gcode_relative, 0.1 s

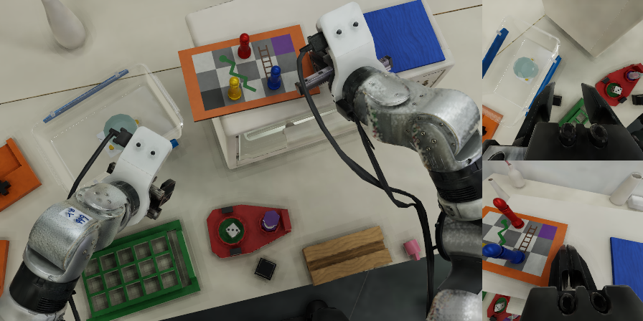R 419 -141 194, 76 21 -61, 28 -96 1, 0. L 334 91 94, 40 -35 -84, -67 -74 -1, 37. Camera 142 16 819, 25 -5 -97, -21 -98 0

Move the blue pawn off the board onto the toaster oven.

T1 G91 G1 X0.4 Y0.2 Z0.8
T2 G91 G1 X-12.0 Y-8.3 Z-0.9 A0.0 B0.2 C-3.0 S30.9
